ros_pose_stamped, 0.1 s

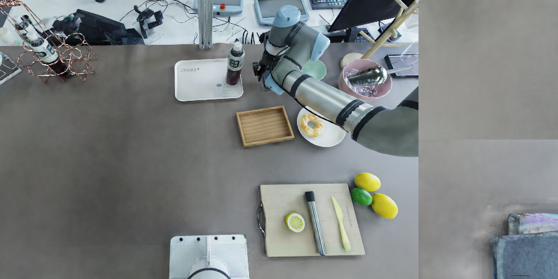R 772 -272 26, -1 -1 -100, 1 -100 1, 40. L 466 835 228, -1 11 -99, -1 -99 -11, 88. Camera 175 -4 810, 36 -1 -93, -2 -100 0
right_pose: {position: {x: 0.7722, y: -0.2717, z: 0.0259}, orientation: {x: 1.000, y: 0.003, z: -0.004, w: 0.003}}
right_gripper: {position: 0.0397}
left_pose: {position: {x: 0.4665, y: 0.8354, z: 0.2277}, orientation: {x: -0.998, y: 0.006, z: 0.006, w: 0.057}}
left_gripper: {position: 0.0878}

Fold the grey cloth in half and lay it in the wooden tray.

right_pose: {position: {x: 0.7713, y: -0.2705, z: 0.0207}, orientation: {x: 1.000, y: 0.003, z: -0.004, w: 0.003}}
right_gripper: {position: 0.0400}
